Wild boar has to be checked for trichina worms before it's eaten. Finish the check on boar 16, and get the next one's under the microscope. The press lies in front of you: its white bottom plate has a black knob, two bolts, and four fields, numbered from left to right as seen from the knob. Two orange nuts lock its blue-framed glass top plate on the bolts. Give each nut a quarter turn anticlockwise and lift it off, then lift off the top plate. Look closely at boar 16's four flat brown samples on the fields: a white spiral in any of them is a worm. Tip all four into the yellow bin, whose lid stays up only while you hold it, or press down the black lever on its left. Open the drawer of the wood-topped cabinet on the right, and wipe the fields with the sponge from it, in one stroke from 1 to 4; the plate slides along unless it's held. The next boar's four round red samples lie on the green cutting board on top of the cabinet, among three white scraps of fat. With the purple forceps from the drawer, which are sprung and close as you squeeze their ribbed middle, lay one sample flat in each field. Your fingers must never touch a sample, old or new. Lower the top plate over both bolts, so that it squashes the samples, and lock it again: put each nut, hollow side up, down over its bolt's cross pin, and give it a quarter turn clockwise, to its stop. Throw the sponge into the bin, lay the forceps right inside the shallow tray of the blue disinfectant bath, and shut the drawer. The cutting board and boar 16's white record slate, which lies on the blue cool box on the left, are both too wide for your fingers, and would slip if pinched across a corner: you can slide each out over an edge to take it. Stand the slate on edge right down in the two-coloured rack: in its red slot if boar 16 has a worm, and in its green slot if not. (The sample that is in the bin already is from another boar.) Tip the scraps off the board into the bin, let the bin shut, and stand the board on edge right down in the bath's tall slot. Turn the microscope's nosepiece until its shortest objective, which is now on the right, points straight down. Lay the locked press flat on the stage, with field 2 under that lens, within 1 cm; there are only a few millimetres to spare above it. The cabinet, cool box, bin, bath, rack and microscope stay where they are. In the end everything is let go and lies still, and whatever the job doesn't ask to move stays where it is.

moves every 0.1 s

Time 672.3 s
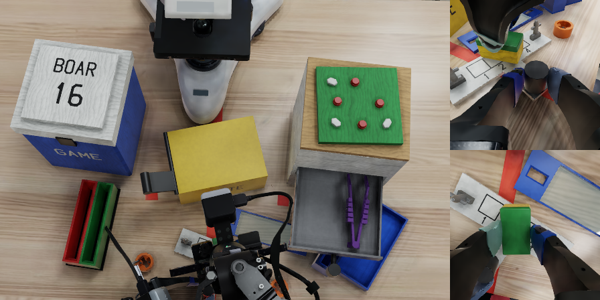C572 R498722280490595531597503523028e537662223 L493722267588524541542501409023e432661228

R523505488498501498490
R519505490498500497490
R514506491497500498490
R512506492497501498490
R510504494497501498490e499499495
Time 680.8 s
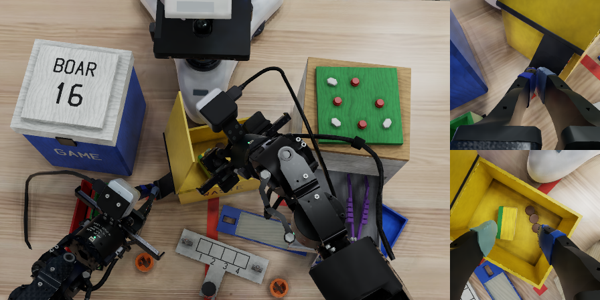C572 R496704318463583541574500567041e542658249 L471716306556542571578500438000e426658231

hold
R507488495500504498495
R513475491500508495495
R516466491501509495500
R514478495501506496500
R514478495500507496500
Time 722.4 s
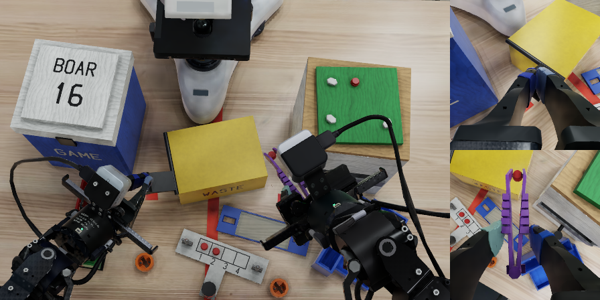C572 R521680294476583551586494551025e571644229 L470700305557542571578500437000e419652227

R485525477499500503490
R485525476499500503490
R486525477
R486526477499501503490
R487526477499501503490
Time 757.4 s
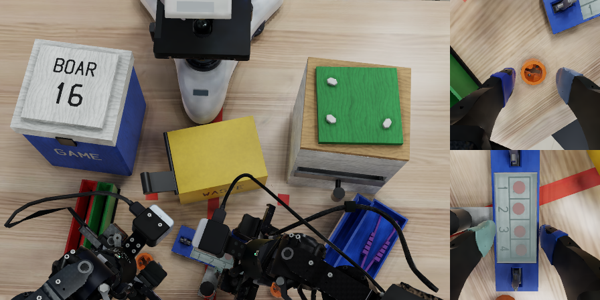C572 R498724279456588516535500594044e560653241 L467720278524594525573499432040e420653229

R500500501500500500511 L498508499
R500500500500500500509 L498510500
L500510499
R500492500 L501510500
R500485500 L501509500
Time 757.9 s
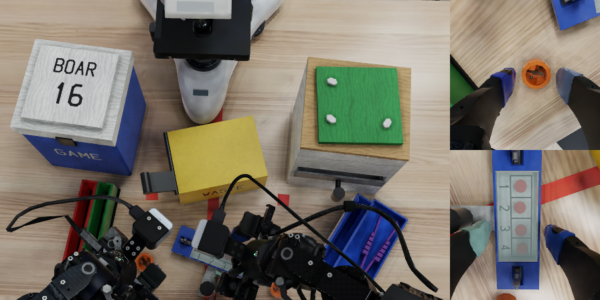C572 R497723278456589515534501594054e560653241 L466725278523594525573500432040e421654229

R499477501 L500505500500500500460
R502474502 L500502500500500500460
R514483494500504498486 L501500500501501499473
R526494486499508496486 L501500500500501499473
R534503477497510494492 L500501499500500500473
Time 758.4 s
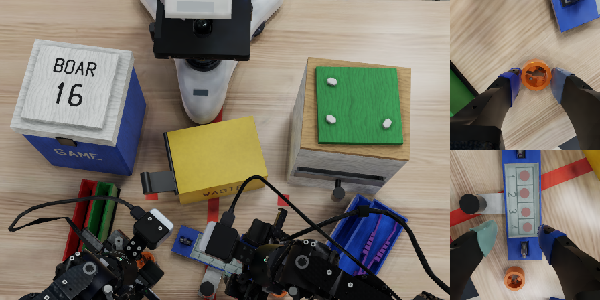C572 R503716274460590517539500592041e566649238 L466726278524594525573500432028e421655229

R521502484498507497500e511493482
R520502486498507497500e509493483
R527503483498509495500
R531505479497510493500
R520503486498507495500
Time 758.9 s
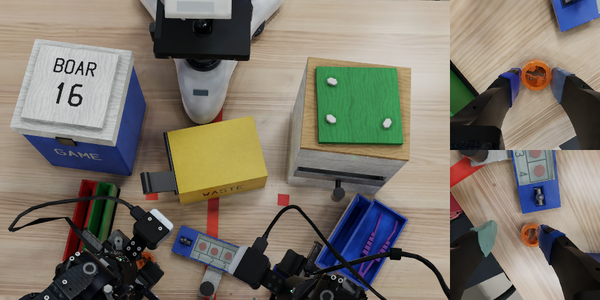C572 R514718265469593517551502586041e571644230 L466726278524594525573500432028e421655229

R516502490498506497500
R517502492498506497500
R518502491498506496500
R512501493499505497500
R510501494499504498500
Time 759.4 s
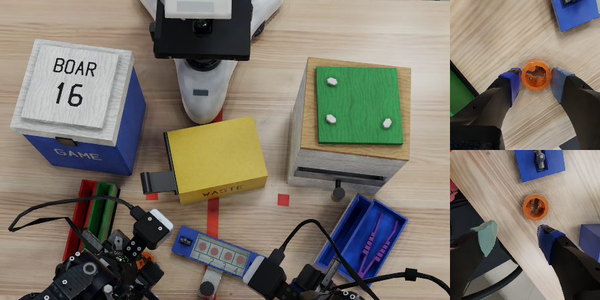C572 R520720260475595516558501582041e573642227 L466726278524594525573500432028e421655229

R510501495499503498500
R509500496499503498500
R508500497500503498500
R508500497500504498500
R509501496499503498500
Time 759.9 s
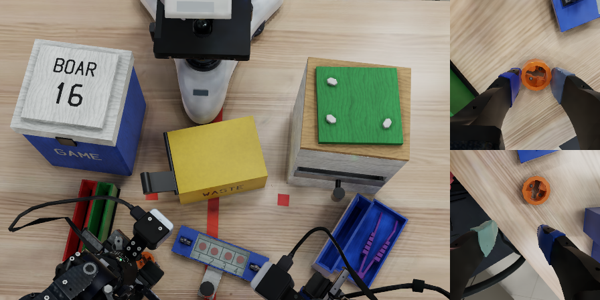C572 R523720257478596516561501579041e574641226 L466726278524594525573500432028e421655229

R506500499
R504499501
R503499501
R502499501
R502499501
R502499501
R502500501
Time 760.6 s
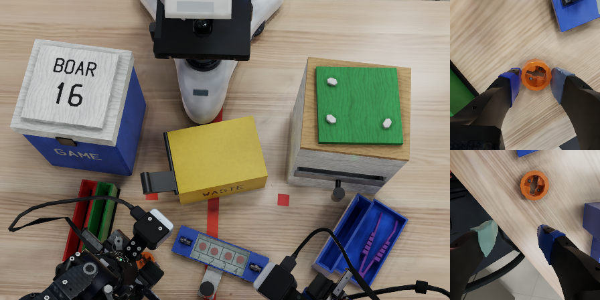C572 R524720257479596516562501579041e574640226 L466726278524594525573500432028e421655229

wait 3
L500497500
L500493500
L501486500
L503481500
L508482504501493499490
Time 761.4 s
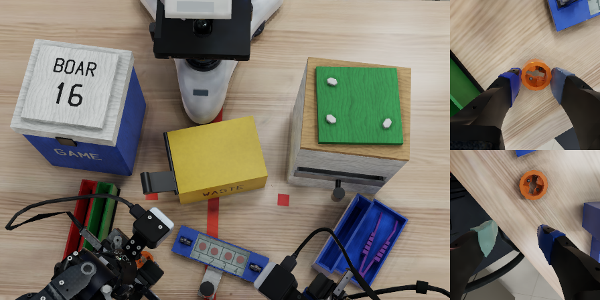C572 R524720257479597516562501579041e574640226 L466722278522594525575501433028e421654229

L515484508501486499490
L522486508500483498490
L523485509501483497490
L521486510501482498490
L521485511501482498490
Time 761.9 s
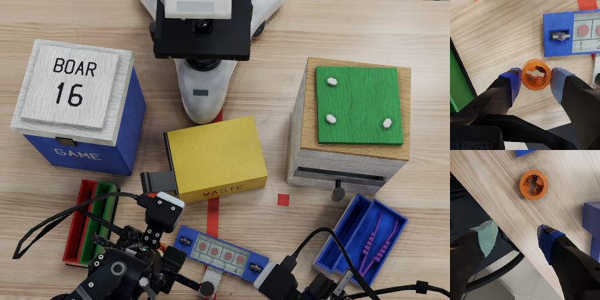C572 R524720257479597516562501579041e574640226 L474717281512595530592501460028e430659228

L521485511501483498490
L519486510501485498490e533510495
L515490507501490498490e531508491
L510499503500490498490
L505506500499490499490
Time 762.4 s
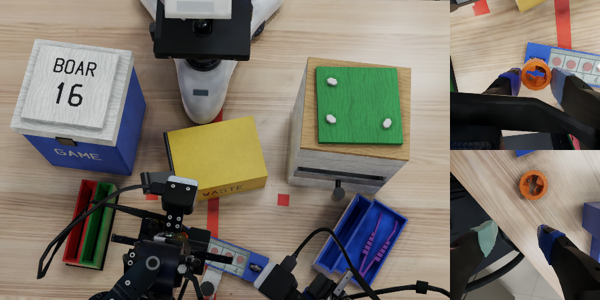C572 R524720257479597516562501579041e574640226 L481713285507594534598500481028e443663226

L504508501499490500490
L504505501500493499490e523501490
L503505501500496499490e519500489
L501507498
L500507499
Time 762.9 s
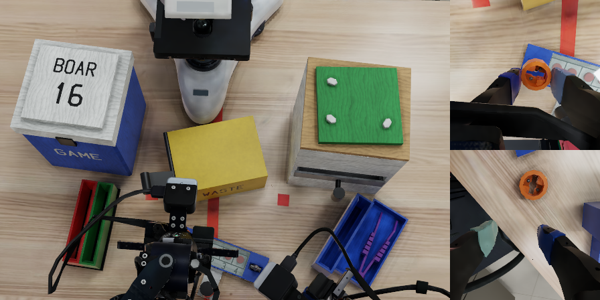C572 R524720257479597516562501579041e574640226 L481717285503594535600501491028e450664224

L501505500
L502502500
hold
L501498501
L501498501
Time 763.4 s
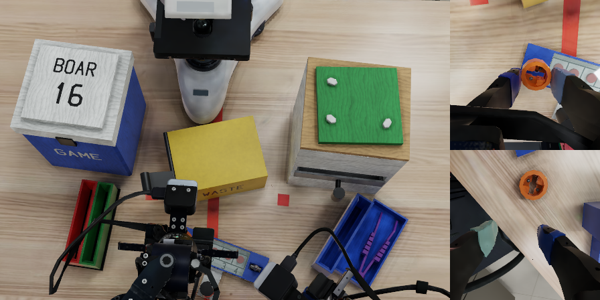C572 R524720257479597516562501579041e574640226 L482718285503594534600501491028e450664224

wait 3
L501501501
L501501502
L501501502
L500502501
L500504501
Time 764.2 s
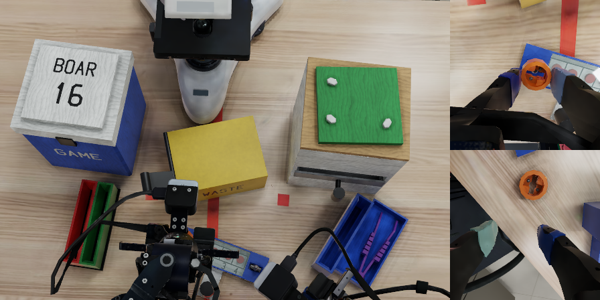C572 R524720257479597516562501579041e574640226 L482718285504594534600500491028e450664224

L500505501
L500506501
L500507501e506500499
L500507501e506500499
L500506501
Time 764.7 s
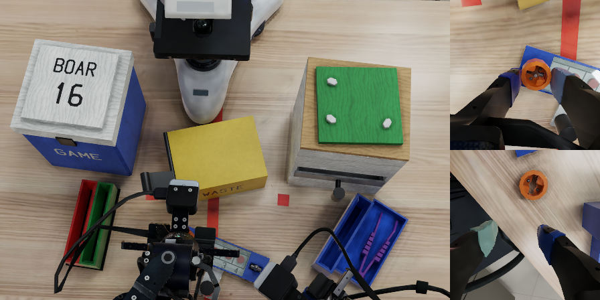C572 R524720257479597516562501579041e574640226 L482721286504594535600499491028e452664224

L500504499
L500502500
hold
hold
hold
hold
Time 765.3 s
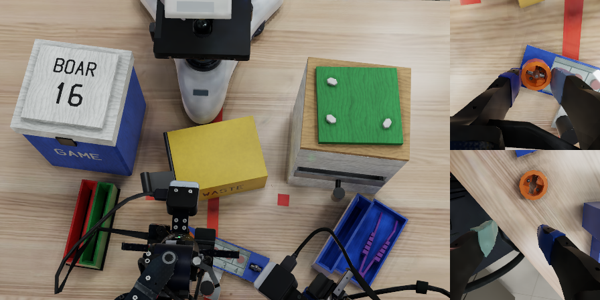C572 R524720257479597516562501579041e574640226 L482722286504594534600500491028e451664224

L500500500500508500490
L501500499500516500490
L499500500500520500490
L499500499500520500490
L498500500500520501490
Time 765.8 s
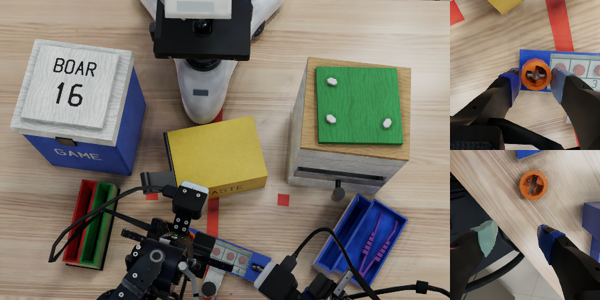C572 R524720257479596516562501579041e574640226 L483722286514594532593498464028e446664226

L499500499500520501490e479498511
L499500499500520501490
L499500499500520501490
L499500500500520501490
L498499500500520501490
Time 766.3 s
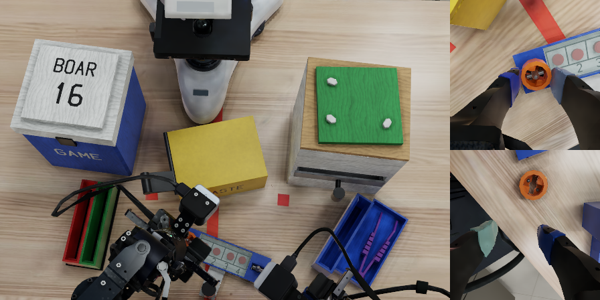C572 R524720257479596516562501579041e574640226 L483722285524594525575499434028e438663231

L499499500500520501490
L499499501501520500490
L499499502501520500490
L499499502501520500490
L499499502501520500490
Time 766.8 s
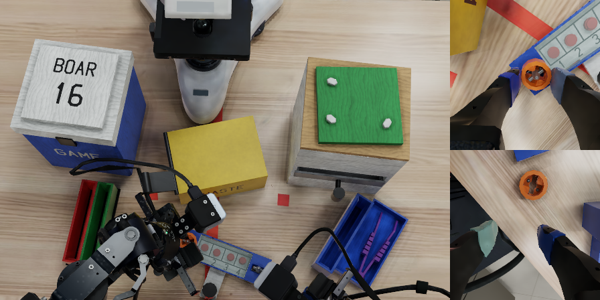C572 R524720257479596516562501579041e574640226 L483722285532594515547499412028e433661237

L499499502501520501490
L499499502501520501490
L499499502501520500490
L498499502500519500490
L498500502500519501490
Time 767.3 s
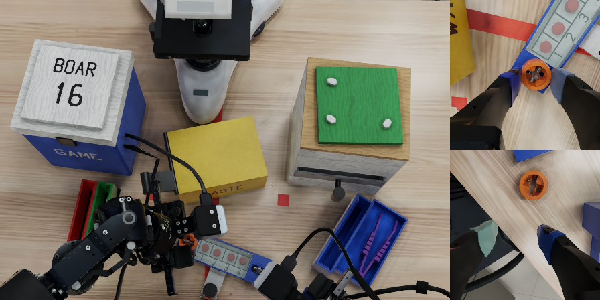C572 R524720257479597516562501579041e574640226 L484722284535594503513498401028e430659244

L498499503501520501490
L499499502501520500490e490487526
L498499502501519500490e490485528
L496500503501520501490
L497500503501512501490
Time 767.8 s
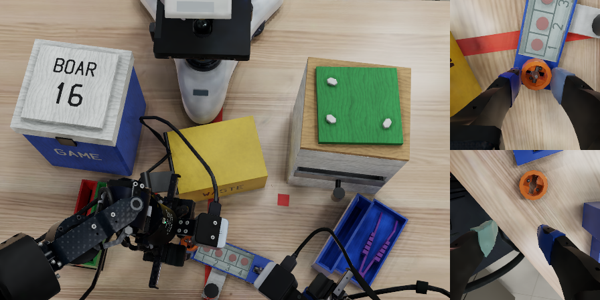C572 R524720257479597516562501579041e574640226 L484722284535593492480499402028e428654254

L497499503501503501490
L498500501
L497500501
L498500501
L498500501
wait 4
R493502513 L499500501500500500514
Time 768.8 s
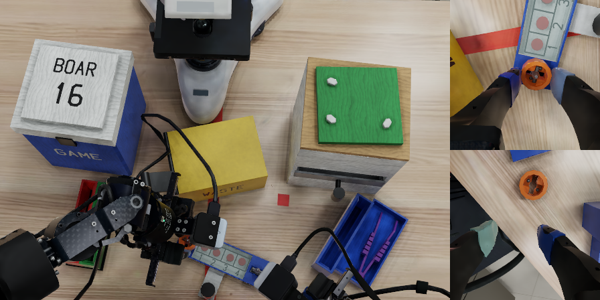C572 R524720258479597515562501578041e574641226 L483722285534594492479499402029e428654255

R485503526 L500500501500500500511
R479503536 L500500500500500500509
R488502523 Le497494508
R496501509 Le497494508
L499490500
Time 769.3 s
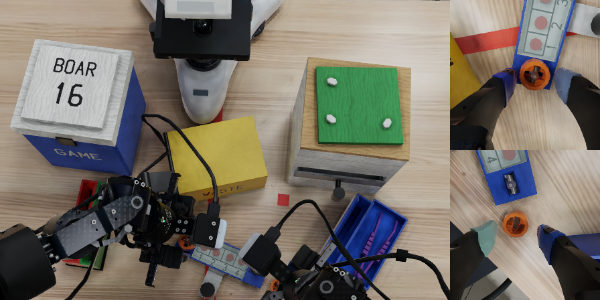C572 R519721267479596517562500578041e569646230 L483722285533594492479499402038e426652257

L501480500
L501475501502494495500
L499474504504488490500e476485495
L494481505504485489500e475484492
L494488503504487490500
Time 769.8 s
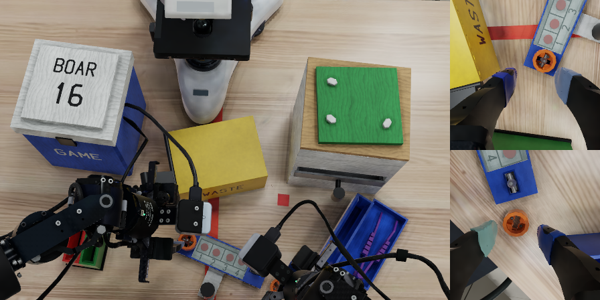C572 R519721267479596516562500578041e569646230 L481711288544590504495507400038e418647254

L495490505504486489463
L494491503503486489463
L493491504503485489477
L495490504503485488500
L494491504503485489500
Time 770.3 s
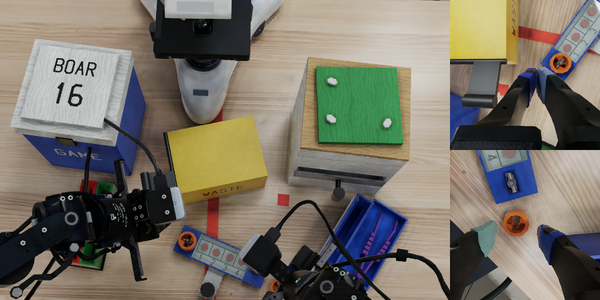C572 R519721267479596516562500578041e569646230 L478706292557579523522513403000e412644246

L494491505503485489500
L494492506503485488500
L494493507503485488500
L493493508503485489500
L492494509502485489500
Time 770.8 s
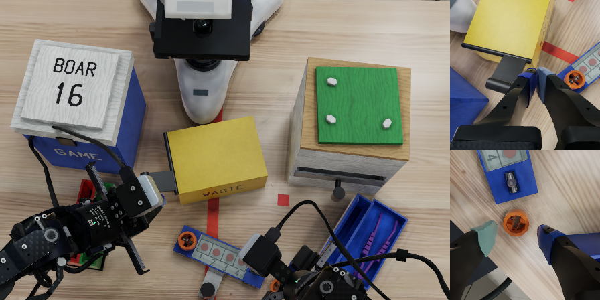C572 R519721267479596516562500578041e569646230 L475701297564563544548512413000e409643241

L491495510502485489500
L491496511502485489500
L493500506501490494500
L494500505501491495500
L495498506501491493500
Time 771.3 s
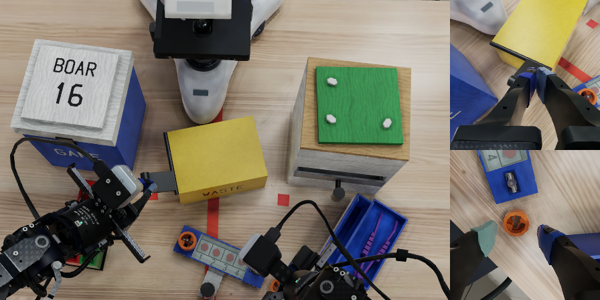C572 R519721267479596516562500578041e569646230 L472698302562552558565508424000e409643237

L495499506501491493500
L497501504500493495500
L498505502500493495500
L498507502501492494500
L498510501500491494500
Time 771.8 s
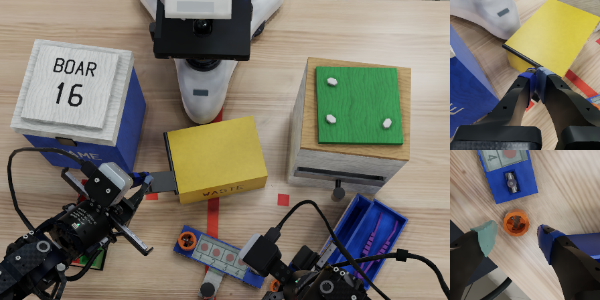C572 R519721267479596516562500578041e569646230 L471698305560544567574503432000e411645236

L497509502500492495500
L498506501500495497500
L499504499
L500503499
L501502499
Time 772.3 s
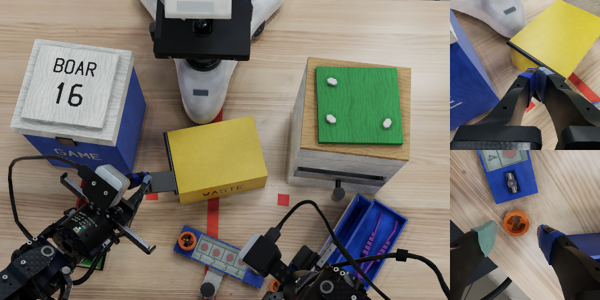C572 R519721267479596516562500578041e569646230 L470699305558542570577501436000e412647235

L501502499
L501502499
hold
hold
hold
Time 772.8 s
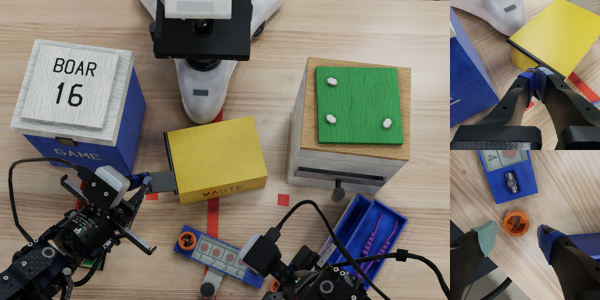C572 R519721267479596516562500578041e569646230 L470700305557542571578500437000e412647235

hold
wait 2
R500503499
R499506499
R499508500
R499508500
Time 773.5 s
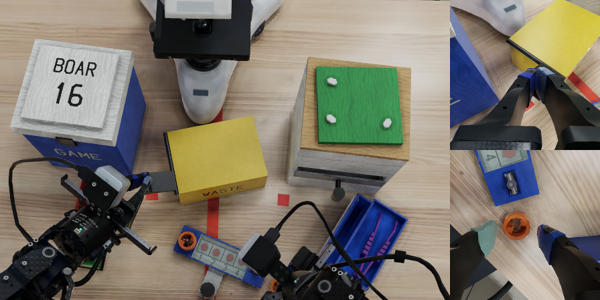C572 R519723267479597516563501578041e568647230 L470700305557542571578500437000e412647235

R500507500
R500507500
R500507499
R500506499
R500503500501500500460
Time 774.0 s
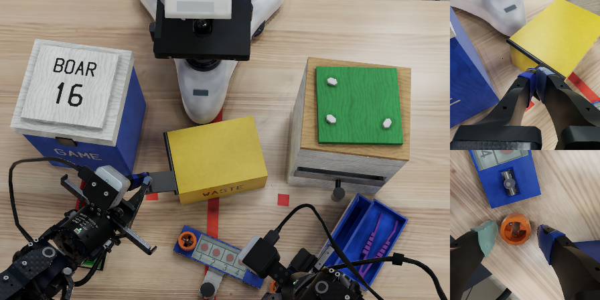C572 R519726267479597516563501578034e567648231 L470700305557542571578500437000e412647235

R500501500501499500460
R500500500500499500472
R500501500500500500473
R501501500500500500473
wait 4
R500497500
R500493500
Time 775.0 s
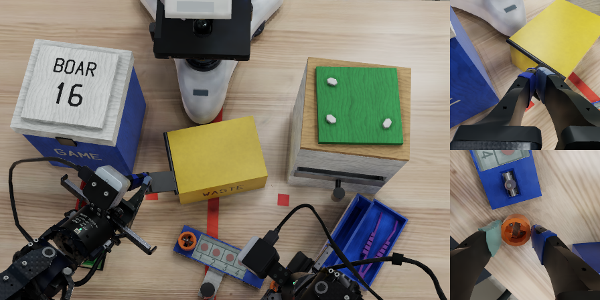C572 R519726267479596516562501578028e567648231 L470700305557542571578500437000e412647235

R500486500
R500481501
R499484502501493500490
R496487502501485500490
R494489503501481500490
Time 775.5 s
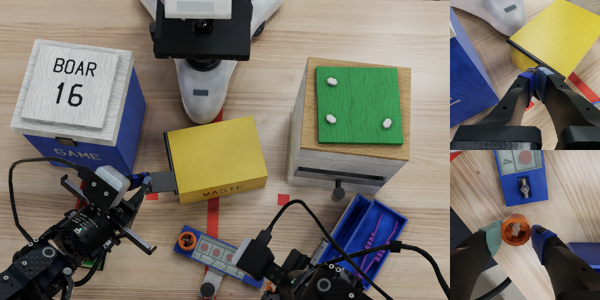C572 R516720266476596512552502586028e569646232 L470700305557542571578500437000e412647235

R494489503501481500490
R490485509501481499490
R486481516501481499490
R486489516501483500490
R487498510501486501490
